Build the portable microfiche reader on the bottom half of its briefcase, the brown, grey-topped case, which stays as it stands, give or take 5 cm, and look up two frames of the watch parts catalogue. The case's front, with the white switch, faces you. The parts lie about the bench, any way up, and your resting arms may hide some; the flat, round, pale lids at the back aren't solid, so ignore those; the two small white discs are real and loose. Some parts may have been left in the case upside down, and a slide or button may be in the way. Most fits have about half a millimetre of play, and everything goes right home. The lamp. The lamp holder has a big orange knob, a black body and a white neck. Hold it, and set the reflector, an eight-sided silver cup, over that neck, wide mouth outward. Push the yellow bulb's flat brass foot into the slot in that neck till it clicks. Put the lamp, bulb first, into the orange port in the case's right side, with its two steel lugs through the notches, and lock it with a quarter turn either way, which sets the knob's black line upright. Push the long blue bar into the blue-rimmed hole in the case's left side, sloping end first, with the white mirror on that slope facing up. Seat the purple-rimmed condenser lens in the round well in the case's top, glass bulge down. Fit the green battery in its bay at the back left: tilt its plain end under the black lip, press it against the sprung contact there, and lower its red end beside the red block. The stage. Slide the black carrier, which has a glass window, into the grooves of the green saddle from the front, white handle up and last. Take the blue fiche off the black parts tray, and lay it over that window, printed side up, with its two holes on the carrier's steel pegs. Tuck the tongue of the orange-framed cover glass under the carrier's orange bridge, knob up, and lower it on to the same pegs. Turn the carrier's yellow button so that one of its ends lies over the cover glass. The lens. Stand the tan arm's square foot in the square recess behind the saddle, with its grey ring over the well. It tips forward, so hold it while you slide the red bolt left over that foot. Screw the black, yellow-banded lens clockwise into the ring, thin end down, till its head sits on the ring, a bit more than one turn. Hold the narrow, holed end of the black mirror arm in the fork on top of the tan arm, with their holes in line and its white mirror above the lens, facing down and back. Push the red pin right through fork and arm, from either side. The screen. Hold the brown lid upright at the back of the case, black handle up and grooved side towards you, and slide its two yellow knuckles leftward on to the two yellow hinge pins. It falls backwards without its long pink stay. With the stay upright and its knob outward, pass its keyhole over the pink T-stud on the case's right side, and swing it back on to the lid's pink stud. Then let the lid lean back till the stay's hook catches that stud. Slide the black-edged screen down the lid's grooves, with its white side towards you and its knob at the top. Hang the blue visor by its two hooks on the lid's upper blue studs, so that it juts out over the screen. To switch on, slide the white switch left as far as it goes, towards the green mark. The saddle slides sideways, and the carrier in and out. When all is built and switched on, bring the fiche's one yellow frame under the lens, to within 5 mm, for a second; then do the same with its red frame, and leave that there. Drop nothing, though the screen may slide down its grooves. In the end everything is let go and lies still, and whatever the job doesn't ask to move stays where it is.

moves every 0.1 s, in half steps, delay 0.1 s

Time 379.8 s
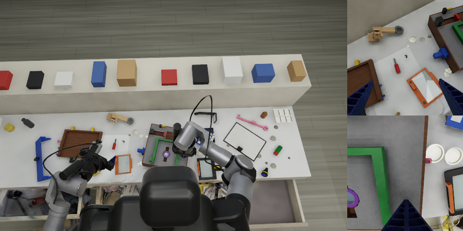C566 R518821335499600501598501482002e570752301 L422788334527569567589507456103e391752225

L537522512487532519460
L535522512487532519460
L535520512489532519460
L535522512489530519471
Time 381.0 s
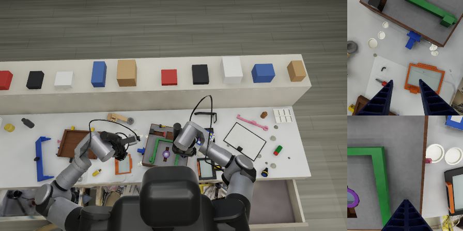C566 R518821335499600501598501482002e570752301 L445802341523594523530516406042e390746276

L533522512489530519500
L533520514489530519500e544478571
L533520512487530521500e546472571
L533520514487532521500
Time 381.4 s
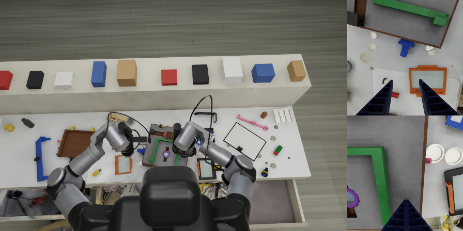C566 R518821335499600501598501482002e570752301 L452806343513599510506510401042e400745290

L531530512489530519500
L526534509491524516500
L516528505491518512500e534480532
L506524504496508508500e515478521
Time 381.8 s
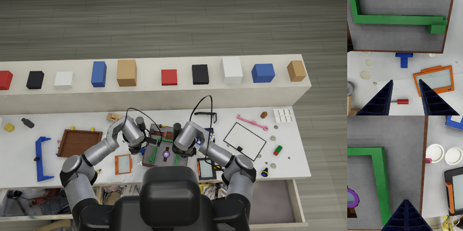C566 R518821335499600501598501482002e570752301 L458812345503600501485501401042e411743300

L498524506
L498524500
L502520498
L500516498
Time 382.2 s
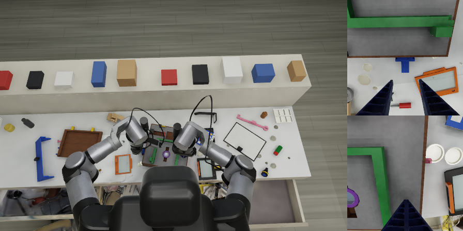C566 R518821335499600501598501482002e570752301 L458816346500600500483500401042e413741302

L500514500e498488506
L500512500e498486508
L496510502500502502500
L500510500
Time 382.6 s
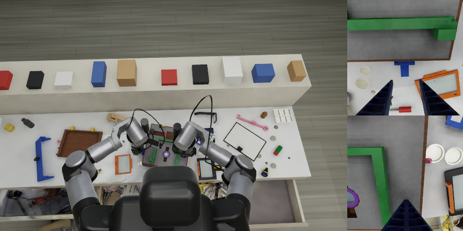C566 R518821335499600501598501482002e570752301 L458819345500600500482500402042e413740303

L502510500
L500506500
hold
hold
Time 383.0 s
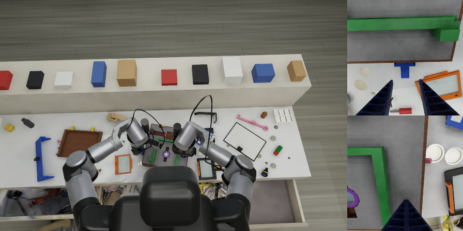C566 R518821335499600501598501482002e570751301 L459820345500600500482500402042e413740303

hold
R500504500
R500506500
R500508500
R500508498e511482511
R500506498e511482511
R504502502
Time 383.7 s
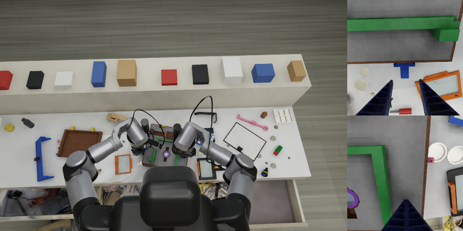C566 R518822335499600500598501482002e571750302 L459820345500600500482500402042e413740303

hold
hold
R500506500
R500508500
R500508500
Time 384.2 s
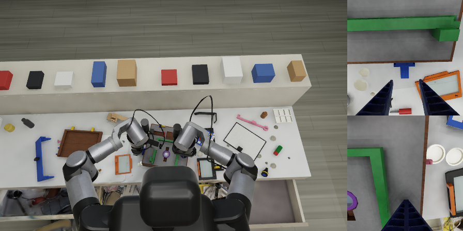C566 R518822335499600501598501482002e572749303 L459820345500600500482500402042e413740303

R500510500e506490506
R500510500e506490506
R500510500
R500510500
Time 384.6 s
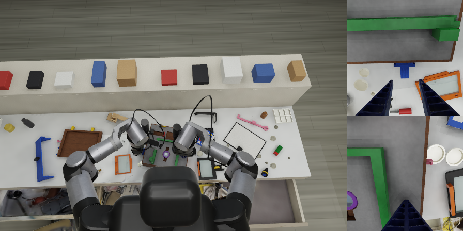C566 R518822335499600501598501482002e572748304 L459820345500600500482500402042e413740303

R500500500
hold
hold
hold
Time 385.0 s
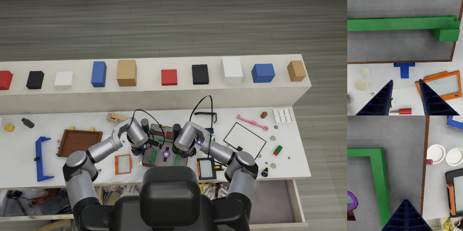C566 R518822335499600501598501482002e572748304 L458820345500600500482500402042e413740302

hold
R500504500
R500504500
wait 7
L500508502
L500516502
L500520500
L502520500
L502516500
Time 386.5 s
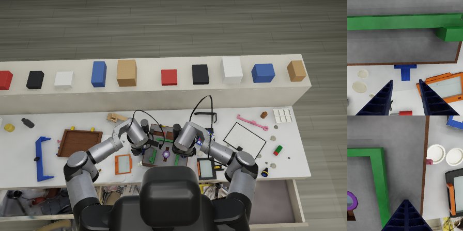C566 R518822335499600501598501482002e572748304 L458823346500600500482500402042e414741302

L502516498
L500518500
L500520500
L502520500
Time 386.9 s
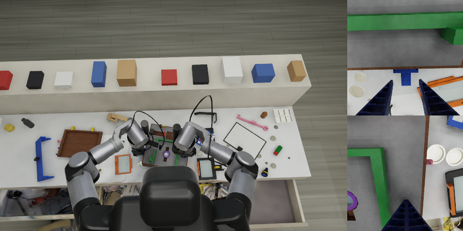C566 R518822335499600501598501482002e572748304 L458827346500600500482500402042e415742302

L502520498e504496504
L502518498e502494504
L498512502
L500508502
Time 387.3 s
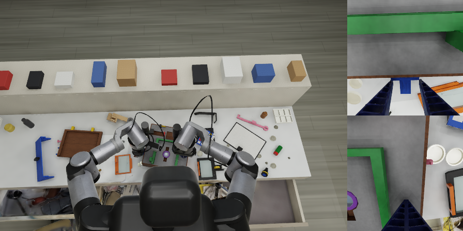C566 R518822335499600501598501482002e572748304 L458831346500600500482500402042e416743302

L504508500
L504510498
L502510498
L502510500
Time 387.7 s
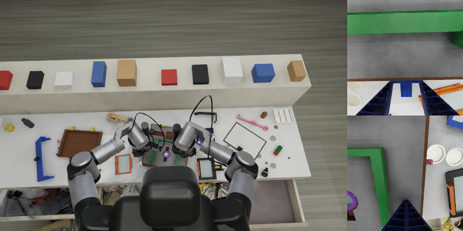C566 R518822335499600501598501482002e572748304 L458833346500600500482500402042e416743302

L502510500
L504506498500502500460e502492506
L502502498500502500460e500490506
L500498502500500500472
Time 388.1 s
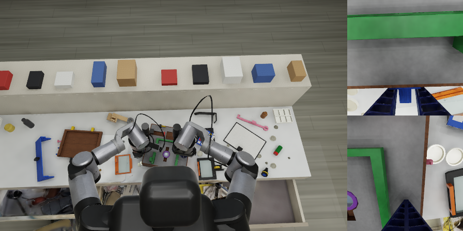C566 R518822335499600501598501482002e572748304 L458834346500600500481500402022e417743302

L502498500500500500485
L502498500500500500485
L502498500500500500485
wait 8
L494500502
L488500503
L482500505
L476500505
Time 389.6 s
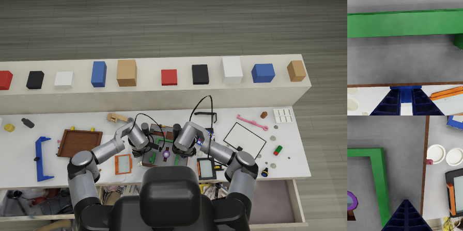C566 R518822335499600501598501482002e572748304 L458834346501600500480500402016e416742302

L472500506
R502504498 L469500508
R502504498 L467500508
R502504498 L465500508e486484503
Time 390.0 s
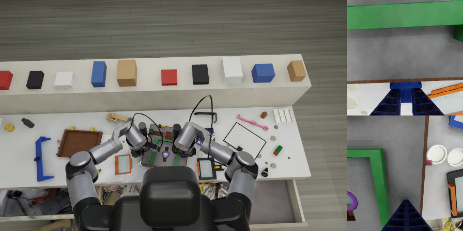C566 R518822335499600501598502482002e572748304 L456834346502600499480500402016e414742302

R504504498 L463502508e486482503
R504504498 L461500510
R504504498 L461500510
R504504498 L459500510502498506490
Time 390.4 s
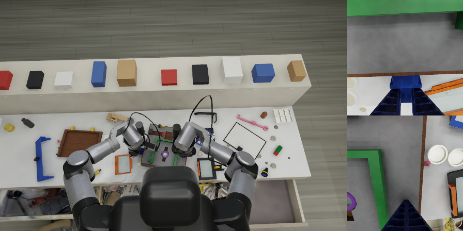C566 R517822336498600501598502482002e572748304 L453834347502600499480500402016e412740302

R504504498 L457502510502498506490
R504504498 L455502510502498506490
R504502496 L455502510500498506490
R504502496 L460502508
